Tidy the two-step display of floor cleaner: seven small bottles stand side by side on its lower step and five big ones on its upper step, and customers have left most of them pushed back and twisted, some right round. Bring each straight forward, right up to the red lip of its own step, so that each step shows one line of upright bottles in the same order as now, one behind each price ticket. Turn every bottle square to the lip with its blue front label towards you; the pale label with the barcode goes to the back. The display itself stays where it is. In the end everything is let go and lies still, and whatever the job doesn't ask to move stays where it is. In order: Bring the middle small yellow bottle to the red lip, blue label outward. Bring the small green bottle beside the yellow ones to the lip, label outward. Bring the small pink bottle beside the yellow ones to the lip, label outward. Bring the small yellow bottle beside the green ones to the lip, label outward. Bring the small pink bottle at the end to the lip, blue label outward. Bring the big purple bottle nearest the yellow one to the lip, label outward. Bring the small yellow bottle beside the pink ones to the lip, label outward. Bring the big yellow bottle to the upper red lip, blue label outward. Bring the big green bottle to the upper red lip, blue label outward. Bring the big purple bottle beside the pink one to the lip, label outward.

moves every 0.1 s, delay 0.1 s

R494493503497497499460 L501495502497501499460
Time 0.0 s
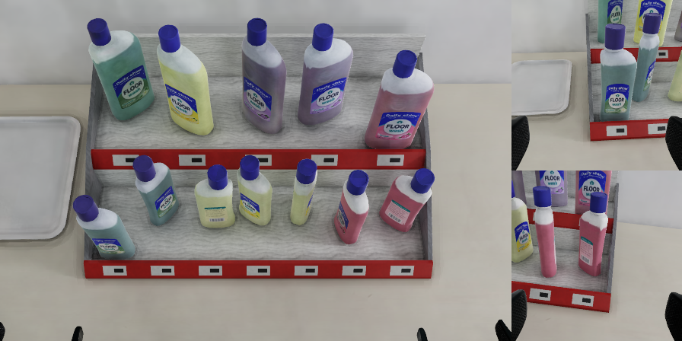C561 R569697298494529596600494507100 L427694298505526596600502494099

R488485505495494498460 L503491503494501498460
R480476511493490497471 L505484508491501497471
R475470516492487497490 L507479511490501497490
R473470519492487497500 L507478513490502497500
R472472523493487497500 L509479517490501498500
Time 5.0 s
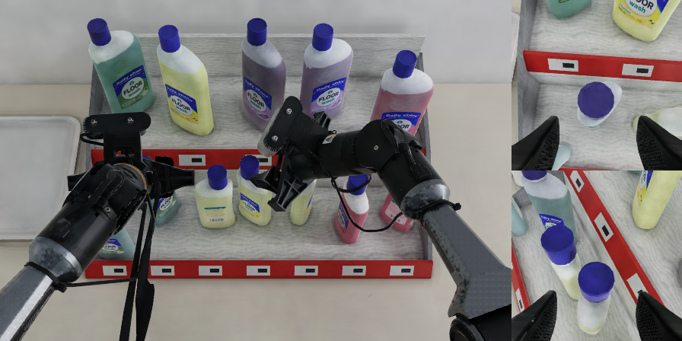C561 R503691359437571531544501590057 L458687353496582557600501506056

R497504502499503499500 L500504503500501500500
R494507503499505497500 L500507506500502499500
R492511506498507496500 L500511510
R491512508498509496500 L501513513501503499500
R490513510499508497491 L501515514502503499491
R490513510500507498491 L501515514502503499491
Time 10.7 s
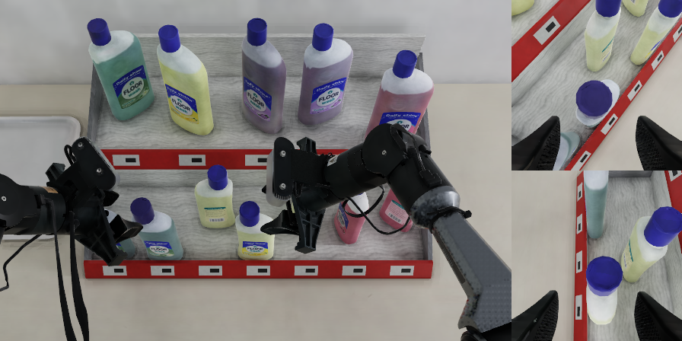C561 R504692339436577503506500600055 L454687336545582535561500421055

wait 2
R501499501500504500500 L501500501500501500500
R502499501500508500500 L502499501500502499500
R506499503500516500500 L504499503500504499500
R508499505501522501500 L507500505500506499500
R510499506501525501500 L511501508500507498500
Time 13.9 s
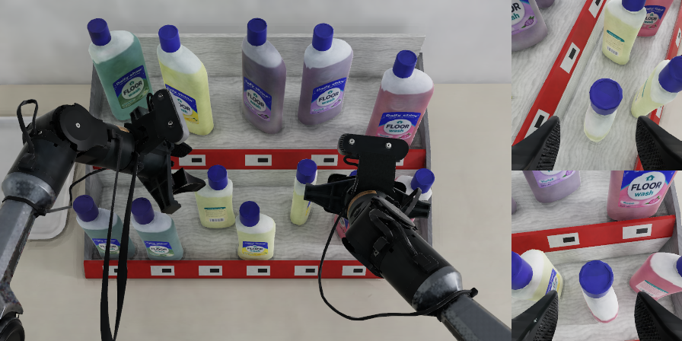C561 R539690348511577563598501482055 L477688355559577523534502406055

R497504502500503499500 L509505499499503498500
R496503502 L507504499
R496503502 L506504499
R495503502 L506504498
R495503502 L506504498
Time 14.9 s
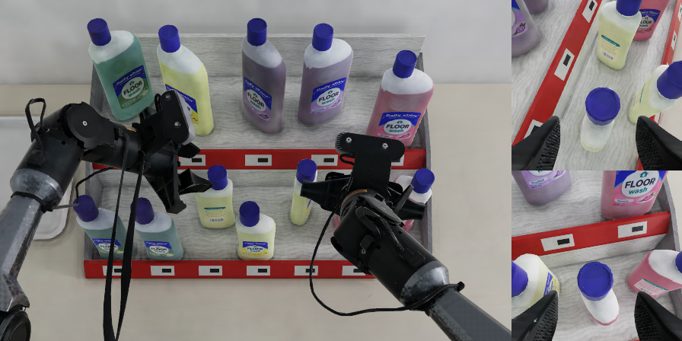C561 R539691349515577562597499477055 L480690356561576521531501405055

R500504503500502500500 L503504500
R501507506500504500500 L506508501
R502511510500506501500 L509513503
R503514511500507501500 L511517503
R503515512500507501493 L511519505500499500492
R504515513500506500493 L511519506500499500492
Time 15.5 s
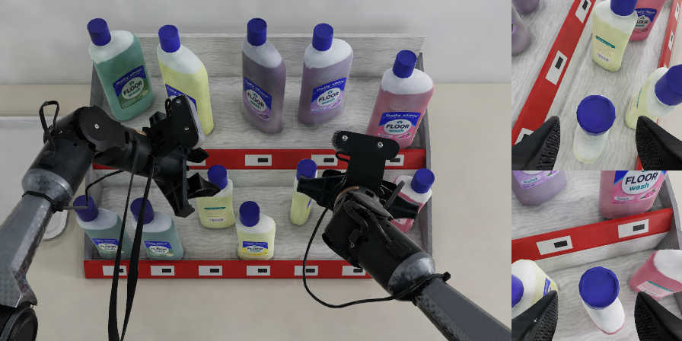C561 R539695351518577561596499472054 L483693355562576519530499405053

R504512512501504501495 L509516505
R505509510 L507512505
R504504507501501501460 L503507504501499500460
R503502504500501501460 L501504503501499500460
R503501502500501501466 L499502503501499500467
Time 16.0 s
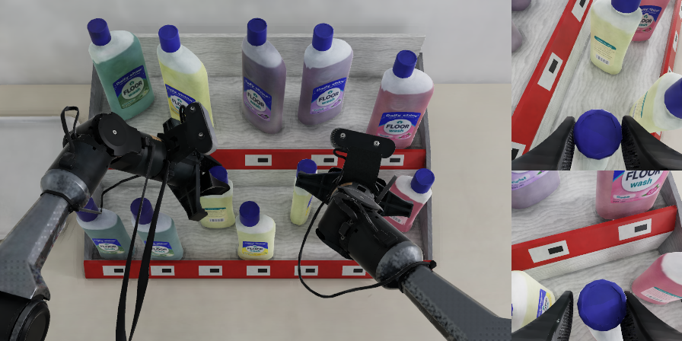C561 R539699354521577560595499469032 L487698356562576518529499404032

R503501502500501501470 L499502502501499501470
R503500502500501501471 L499502502501499501470
R502500502500501501471 L499502503501499500470
R502490503502500501490 L500491504502498500490
R500480504503500501490 L500480504503498499490
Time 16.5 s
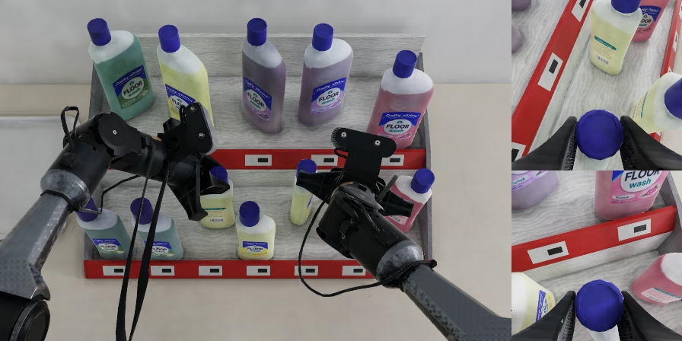C561 R539699355521577560595499468030 L487698356562576518529499404030

R499481502503497501490 L500481504503495499490
R498484500502494500490 L500483504503493499490
R499488497502489500490 L499483504504487499490
R497488496503485500490 L497484503504483499490
R496489494503481500490 L496484503503479498490
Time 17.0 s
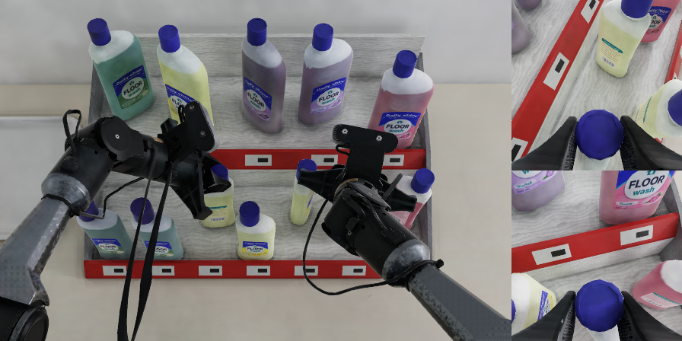C561 R539698355517577561597499474030 L487698357560577523538499407030

R494488494503479501490 L495484503503476498490
R494488493503478501490 L495484504504475498490
R493488493504478501490 L495483504504475498490
R493488493504478501490 L494483505504475498490
R493487493505478501490 L494482505504474497490
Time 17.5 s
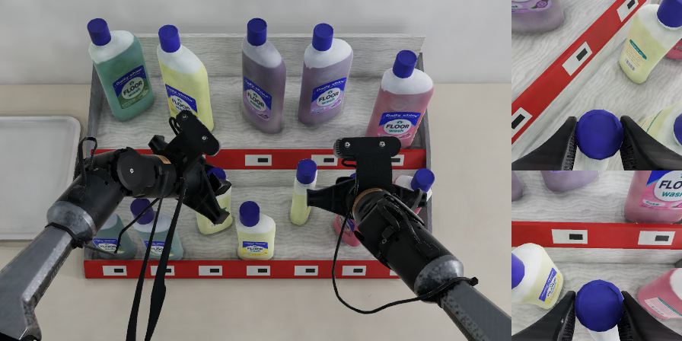C561 R539698352500578563600499501030 L486698356549577540565499424030

R493486493505479501490 L494481504505474497490
R493486493505480501490 L494481504505475497490
R494486494505481501490 L495481504505476497490
R495486494506482501490 L495481504505477497490
R496486495506482501490 L495482502505476497490
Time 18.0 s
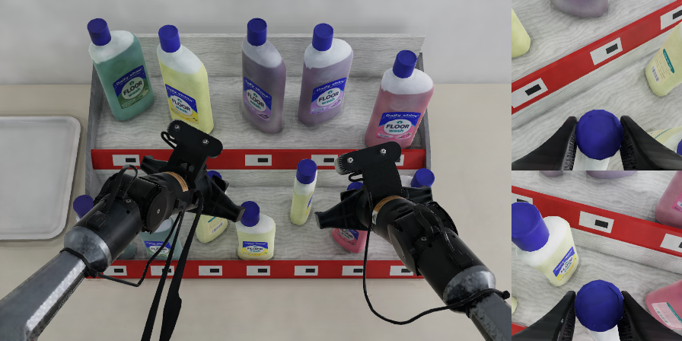C561 R538698349485579560597500525030 L484698355534578553585499447030

R497486495506482501490 L495483501505476497490
R497487495505482500490 L494484501504476497490
R497489493504481500490 L493485500504476497490
R497491490503480500490 L492485500504475498490
R497492489503479501490 L492486500503475499490
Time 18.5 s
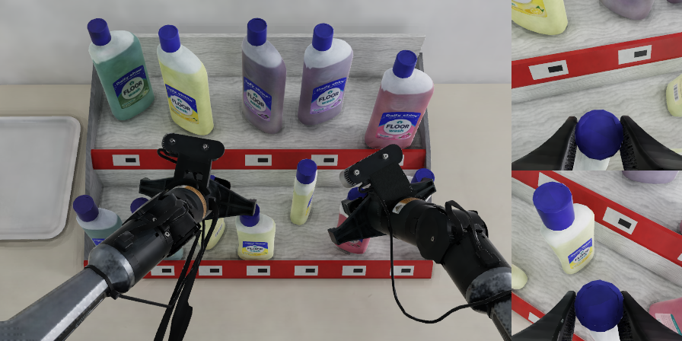C561 R538698346470578555588499548030 L482698354515578561597499478030

R497492488503479501490 L492487501503475499490
R497493488503479501490 L492488502504475499490
R496494489503480501490 L492488502504476499490
R496494490502481501490 L492488501504477500490
R495494492502485501490 L492488502503482500490
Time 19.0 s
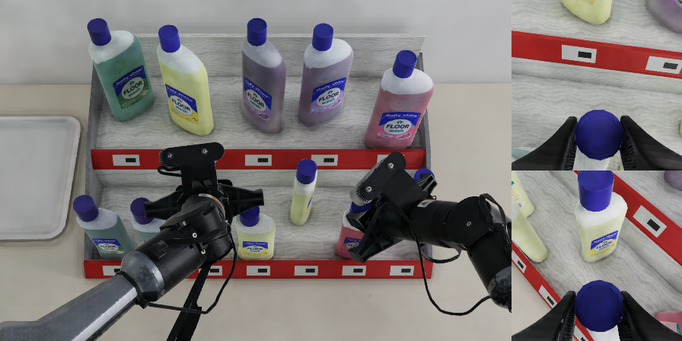C561 R539698341455578544569499573030 L481698351492578563599498514030

R495493495502488502490 L492489502503485501490
R495496497501493502490 L494492503503491501490
R495500498501496502490 L494496504503494501490
R496502498500498502490 L494500504502497502490
R496504496 L494504503501497502490
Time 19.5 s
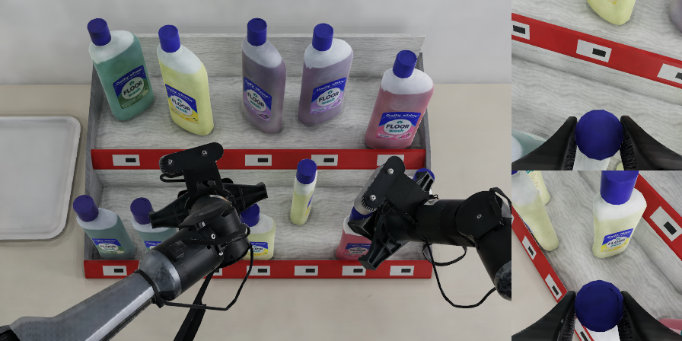C561 R539699340450578539560499580030 L480698350484578561596497528030

R496503496499499502519 L494503503501498503518
R496502496499499502519 L494503503501498503518
R496502496498499501515 L494503503501498503515
R496502496 L494499503501498502500
R496502496 L494497503
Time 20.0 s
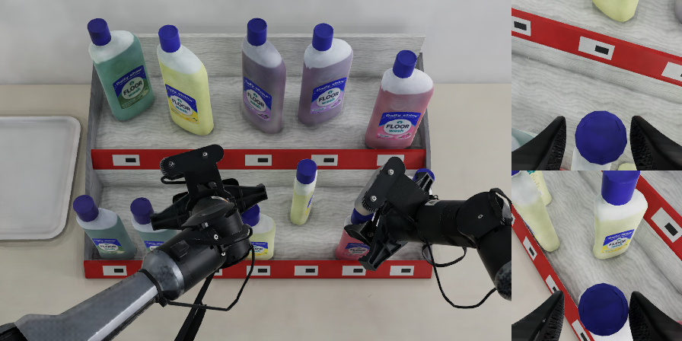C561 R539699340449577539559499580047 L480700350483578560596498529047

R496501496 L494497503
R496501497 L496497503
R502494496499499501509 L499493501501499501509
R508489495499499501509 L501491500501500501509
R508487495500500501505 L502491500
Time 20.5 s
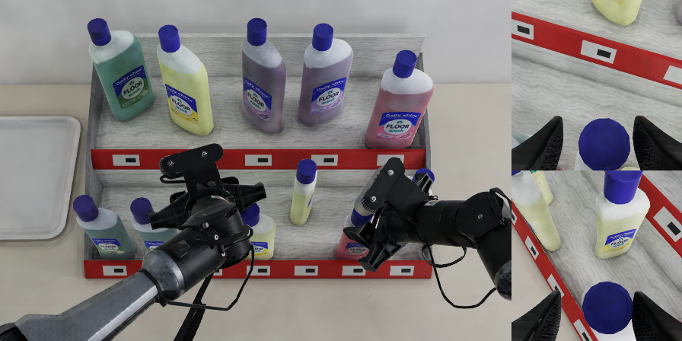C561 R539700339449577537559500581053 L479699351482577561596499530053

R510484497 L504490499
R509483497 L504490499
R508484497 L504490499
R508485497 L504490499
R507486497 L504490498
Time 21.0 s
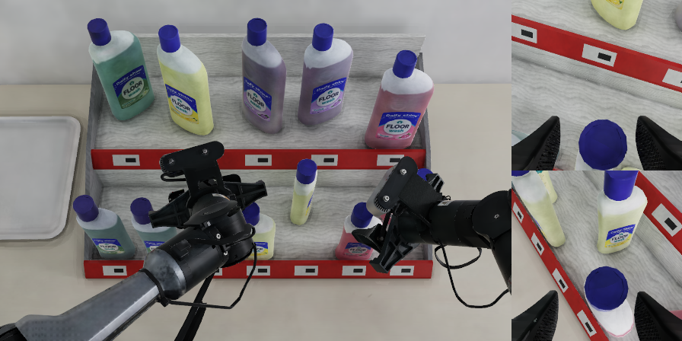C561 R542696338448577536559501581055 L479697351481576562595500530055

R507486497 L503490498
R507486498 L503490497
R506487498 L503490498
R504490499 L504491498
R503492500 L504492498
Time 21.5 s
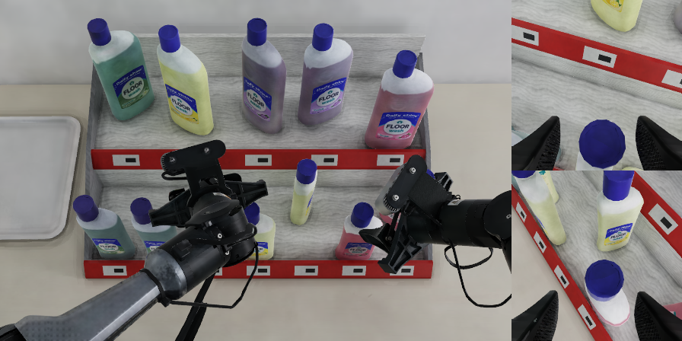C561 R543693336448577536559502581055 L479696351480576562595501530055

R502493501 L504492498
R503493501 L503493498
R503493501 L503493498
R502494500 L503494498
R501497500 L502496499
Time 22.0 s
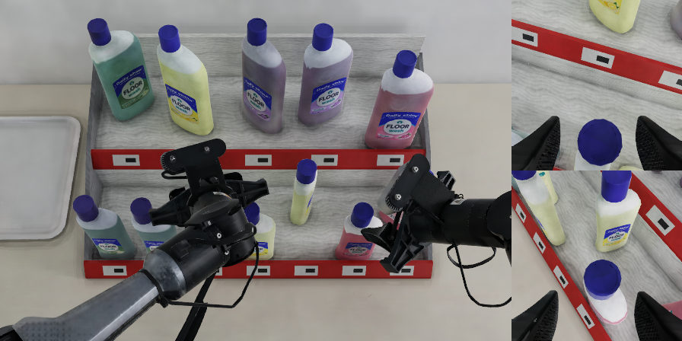C561 R544692336448577537559501581055 L480695351481576562596500529055

L501498499
hold
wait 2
R502499501 L500500500500503500500
R504498501499501499500 L500500500499507500500
R508497503499502499500 L500501500499514500500
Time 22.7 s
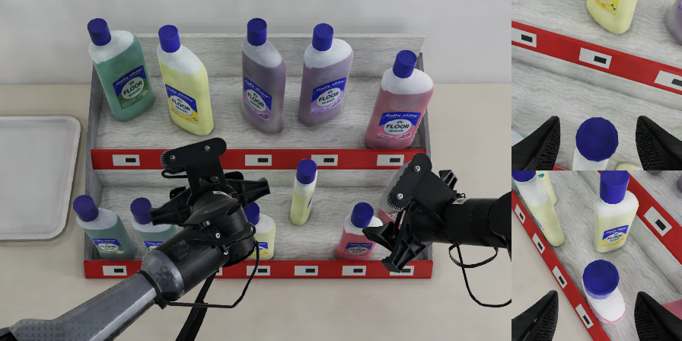C561 R544691337448577538559500581055 L480694350482576562596500528055

R511498504499503499500 L500504500499520500500
R513498505499503499500 L500504501499523500500
R513499505498503499500 L501504502499524500500
R513500505498503499500 L501503502499524500500
R513502506498502499500 L501503501500524501500
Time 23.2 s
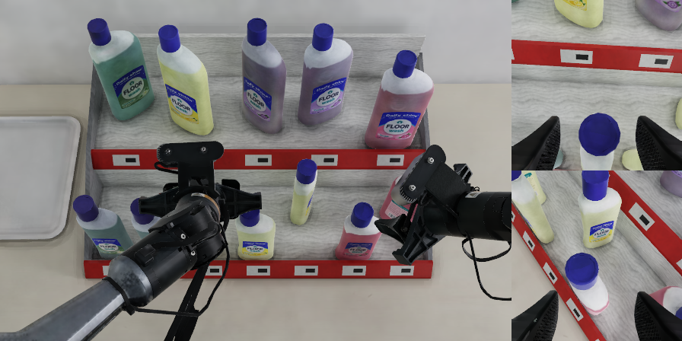C561 R549689338451578540562499578055 L481694349499578563600500501055

R513504506498502499500 L501503500500524501500
R513504507497502499500 L502502500500524500500
R513504507497502499500 L502502501499524500500
R513504507497502499500 L502502501500524500500
R513505507498502500500 L501502500500524500500
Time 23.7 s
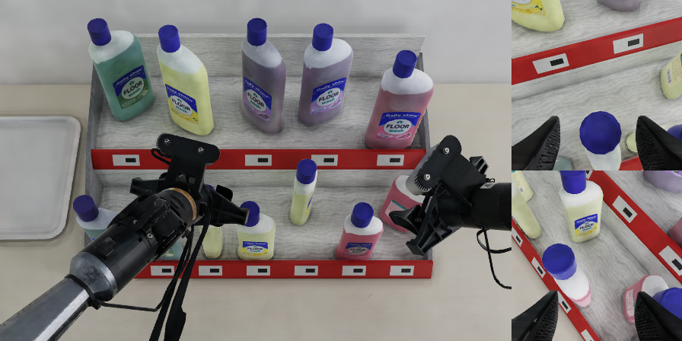C561 R554688341454579541565499576055 L481694349519579558594501467055

R513505507498502500500 L501502500500524500500
R513505507 L500501500500523500500
R512504508498502499500 L500501501500523500500
R512505508 L500501501500523501500
R512505508498502499500 L500502501500523501500
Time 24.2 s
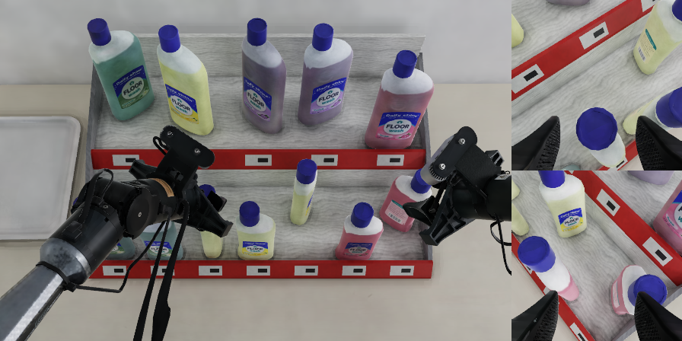C561 R560687344456579542567499574055 L481693348538580547578500437055

R512506508497502500500 L500504501499523501500
R512506508497502500500 L499506501499523502500
R512507508497502500500 L499506500498522502500
R511507508498502499500 L499506500498521501500
R508507506 L499505500498515501500
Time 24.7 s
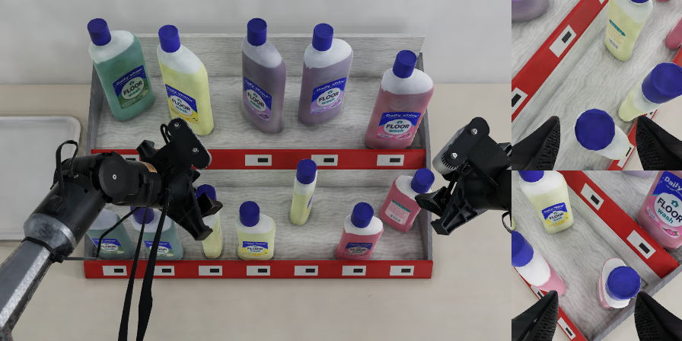C561 R565688347458580542569499572055 L482693348549581532552501415055

R507507506498502500500 L499505501498512500500
R506508506498502500500 L499505501498512500500
R507508507498502500500 L499505501499513500500
R505508506 L499506501499510500500
R504508506498502500500 L499506501498508500500
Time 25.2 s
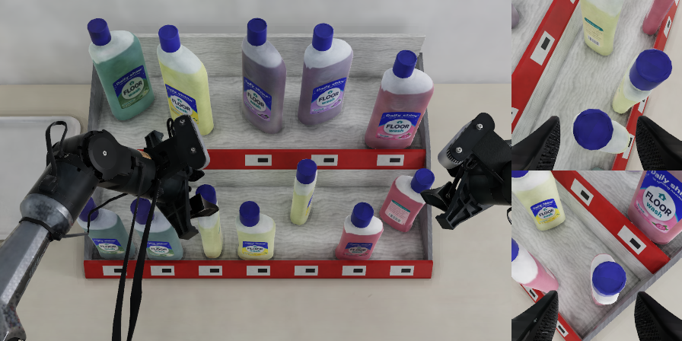C561 R567689349459581542570499571055 L482693347554581521534502406055

R503508506498502500500 L499505501498508501500
R502507504 L498505502498506500500
R502507503 L498505501498503500500
R501506503 L498506502
R501506503 L499506502
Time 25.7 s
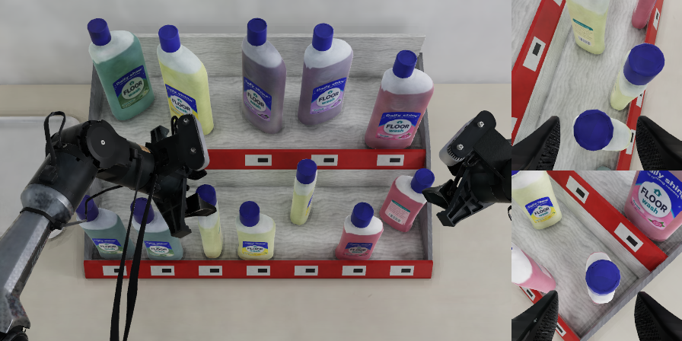C561 R568689350460582541571500570055 L482693347555582516524502403055

R501505503 L499506503
R501505503 L498506502
R501504502 L499504502
R501502502 L499502501
hold
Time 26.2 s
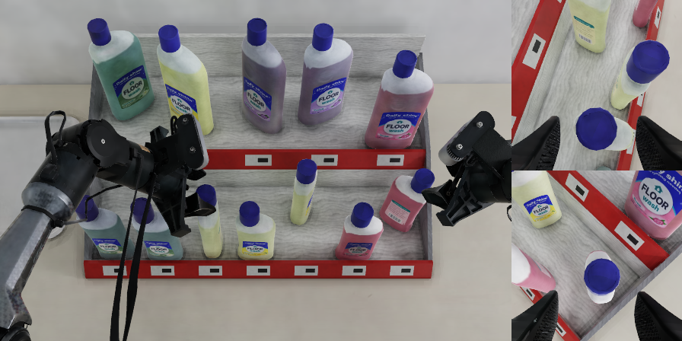C561 R568691350460582540571501570055 L481694348555582515525501403055

hold
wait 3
R497504502 L501503500
R496508505 L501505501
R493513507 L502508501
R490516508 L502510500
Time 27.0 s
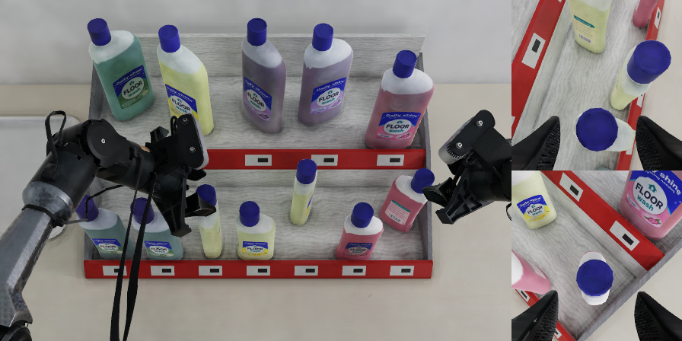C561 R569692352461582541572500569055 L481694348556582515525500403055

R488518508499500500493 L503511500500500500492
R488519508499500501493 L503512501500500500492
R489516506499500501495 L503511502
R490513504 L502509501
R492507502500499501460 L502506501501500500460
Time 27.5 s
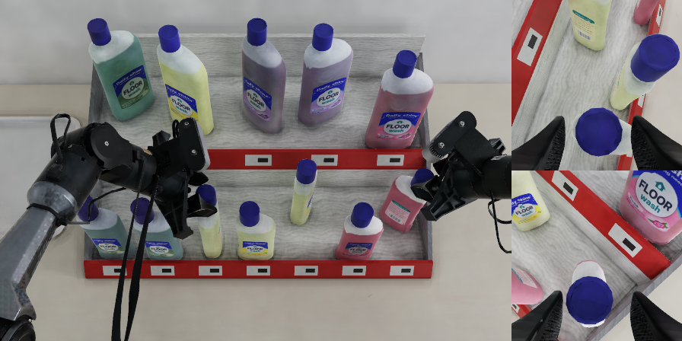C561 R566698355462583541572499569049 L482698348556582514526499403048

R494504500500499501460 L502504500501500501460
R495502499500499501466 L501503500501500501467
R496502498499500501470 L501503500501500501470
R496502498499500501470 L501504500501500501470
R496502498499500501470 L501503500501500501470
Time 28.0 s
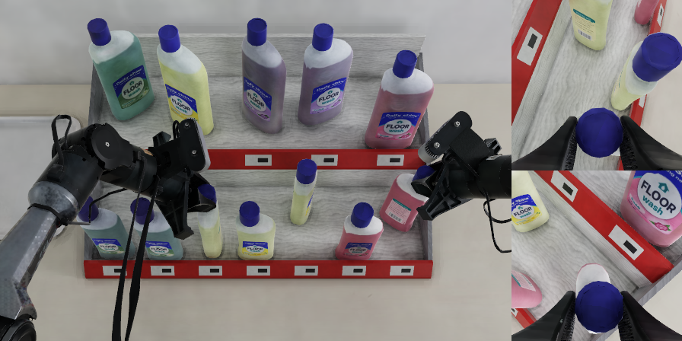C561 R565699356462583541572499569031 L482698348556582514526499403030

R496492500501500501490 L502493501502500500490
R496482501502500501490 L503482502503499499490
R496483501502502501490 L501484502502496499490
R497484500502505501490 L501485502502493499490
R499486499503509501490 L499485502502488498490
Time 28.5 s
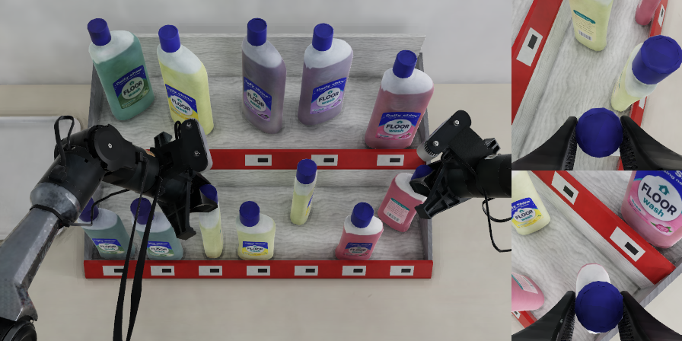C561 R565699356462583541573500568031 L482698348555582515527499404030

R501486498504513500490 L497485502503483498490
R502487499504516500490 L496485502503479498490
R503487499504518500490 L496485504503477498490
R503486499504519500490 L496484504503476498490
R504486499504519500490 L495484505503475498490
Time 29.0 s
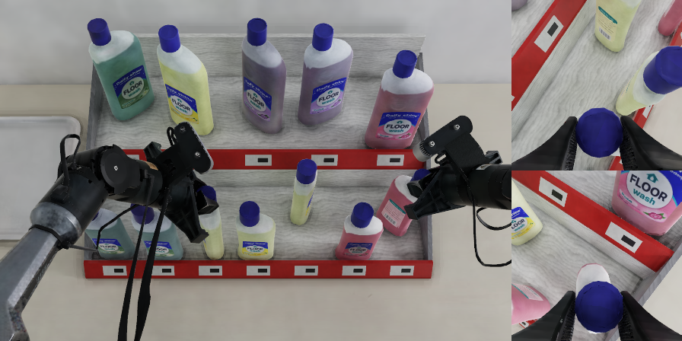C561 R564698354468583546583501555031 L482698348551582526547499412030

R504485500505520500490 L495484505503475497490
R504485500505520500490 L494484505504475497490
R504485500505520500490 L494483504504475497490
R504485500505520500490 L494483504504475497490
R503484500506520500490 L495483503504475497490
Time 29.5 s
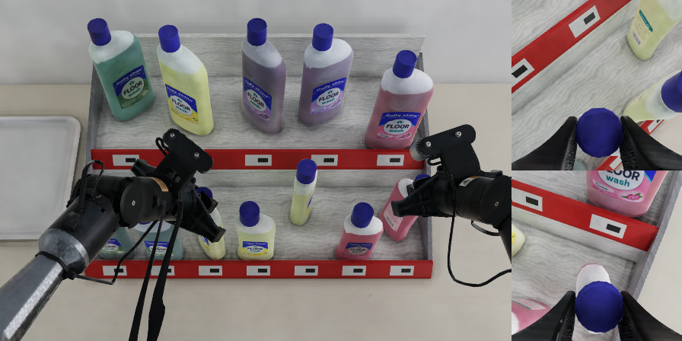C561 R564699352481583552595501531031 L480698348539583541573499432030

R503484500506519500490 L495483503504475497490
R502484500506519500490 L495484501504475497490
R502484500506519500490 L496484501504474497490
R501485500506519501490 L496486500504474497490
R501486500506519501490 L495486500503475497490
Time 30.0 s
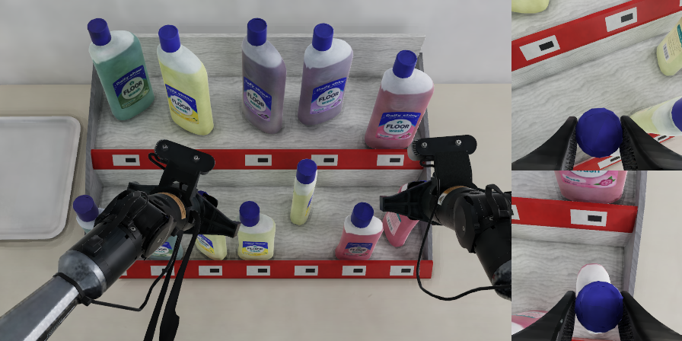C561 R564699349498584555600501502031 L479698346521583552593499464030

R501486499505519501490 L493487498503475498490
R502487498505519500490 L493488497503475498490
R503488497504519500490 L493489497503474499490
R503489497504519500490 L494490497502474499490
R503489498503518500490 L495490497502476499490
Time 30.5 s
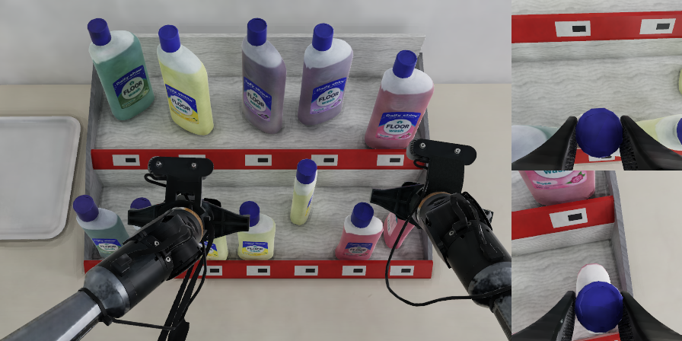C561 R563699347513583554597501476031 L478698343503582557600499497030

R503490499503517500490 L495490497502477499490
R503490501503514499490 L496491498502481499490
R503490502503511499490 L496491499502485499490
R504494502503507498490 L496494500502491500490
R505498503502503498490 L497498500501494501490
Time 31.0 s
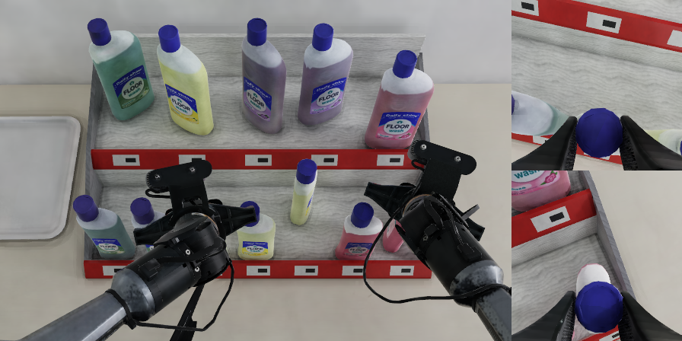C561 R562699345522583551591502458031 L477698341489582556598499521030

R505501502501502498490 L497501500500496501490
R505504500499501498490 L496505500500497502490
R504503500499501498518 L496504500500498502518
R504503500499500497518 L496504500499498502518
R504503500499500497515 L496504500499498502515
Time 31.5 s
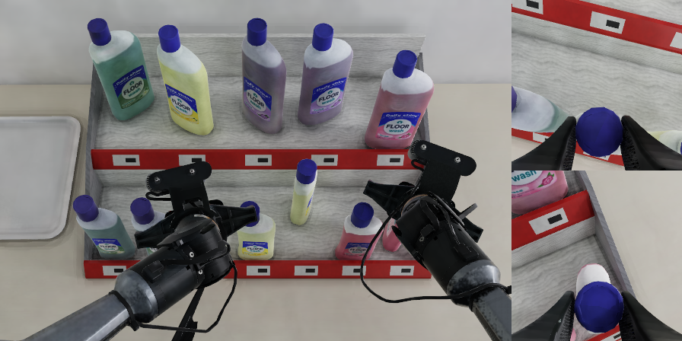C561 R562699345524583551590502455039 L477699341487582556597499524039

R505501500 L496501501
R505500500 L496499501
R505499500 L496498501
R503499500 L496498501
R500496500500500499509 L500491497501498500508
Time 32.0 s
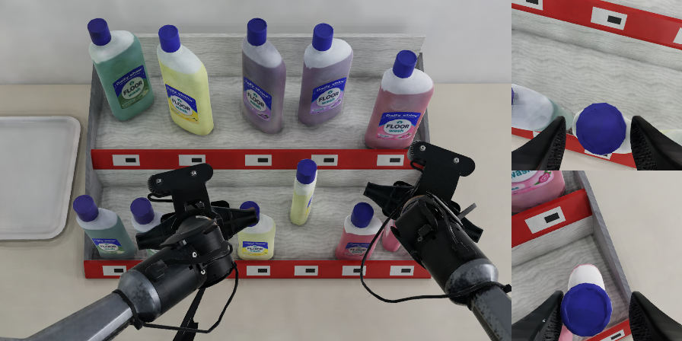C561 R563700345525583551590500456047 L477700341487582555597500524047

R498493499500501500509 L504486493501499500508
R497492499 L505485493501499500505
R497490500 L505482493
R497490500 L503482493
R497490499 L503482493
